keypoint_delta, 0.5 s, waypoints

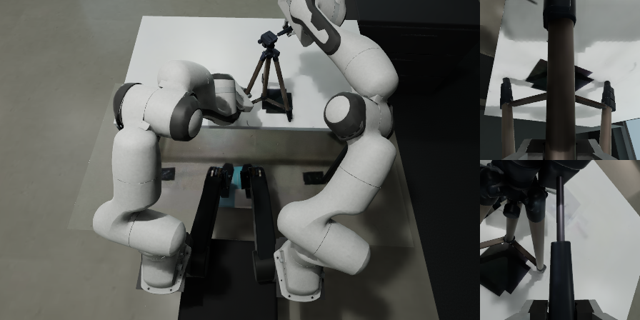R 190 744 954, -42 88 22, -53 -44 72, 18. L 36 955 819, 74 52 43, -50 -1 87, 19. Camera 1116, 1 89 46, 100 -1 0

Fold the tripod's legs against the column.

R533508472480493486503504492 L500506499509502482491502514
